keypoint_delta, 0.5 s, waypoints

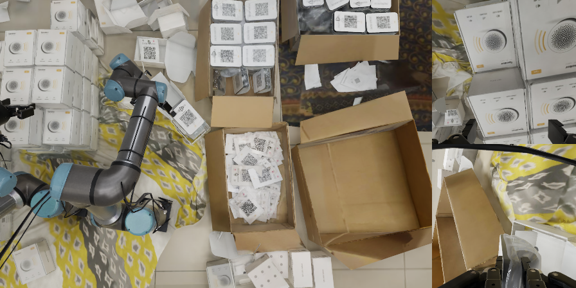R -195 1324 269, 59 62 -52, -49 78 38, 25. L -705 1089 256, 8 87 48, -98 -2 19, 88. Camera 1529, 0 100 10, 100 0 0

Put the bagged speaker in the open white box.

R500556502486505495513467475
